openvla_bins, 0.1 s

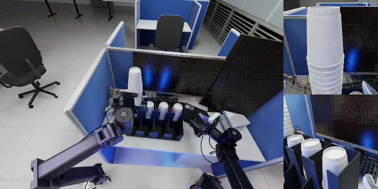R 328 145 697, -58 -59 56, 81 -34 48, 88. L -47 9 586, 12 -71 69, 99 10 -6, 88. Camera 869, 3 -68 -74

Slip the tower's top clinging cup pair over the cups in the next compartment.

127 122 130 130 125 122 255 130 114 124 129 128 128 255
